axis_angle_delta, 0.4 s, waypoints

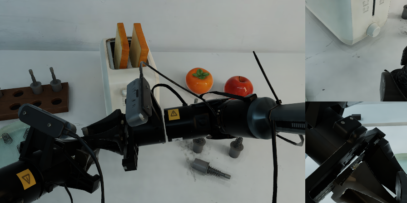R 299 126 166, -4 98 -18, 100 3 -1, 14. L 294 134 135, 76 -42 -51, -48 -88 0, 25. Camera 19 29 507, 73 -2 -68, -1 -100 2

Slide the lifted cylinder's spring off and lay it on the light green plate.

right position: 0.4 0.1 7.0; rotation: -0.40 0.84 -0.38 1.3; gripper: 0.9
left position: 0.2 0.2 0.2; rotation: -0.56 -0.35 0.75 0.6; gripper: 0.0
